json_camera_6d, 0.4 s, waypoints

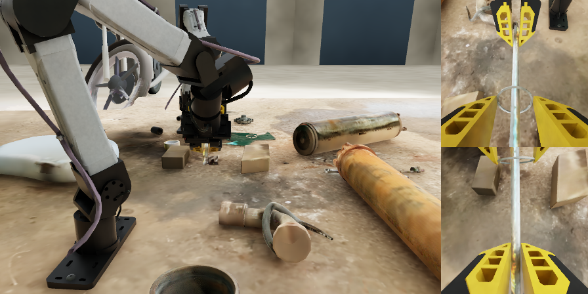R -33 0 805, -4 55 83, 100 2 3, 10. L -35 -57 912, 2 88 -48, -100 0 -4, 46. Camera 330, 0 -96 -28
{"right": {"position": [-0.033, 0.000, 0.805], "rotation": [-0.001, -0.834, 0.552, 0.999, 0.022, 0.035], "gripper": 0.010}, "left": {"position": [-0.035, -0.057, 0.912], "rotation": [0.036, -0.483, -0.875, -0.999, -0.002, -0.040], "gripper": 0.046}}

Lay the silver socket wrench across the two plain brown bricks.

{"right": {"position": [-0.033, 0.000, 0.805], "rotation": [-0.001, -0.834, 0.552, 0.999, 0.022, 0.035], "gripper": 0.000}, "left": {"position": [-0.036, -0.051, 0.901], "rotation": [0.028, -0.478, -0.878, -0.999, 0.001, -0.032], "gripper": 0.035}}
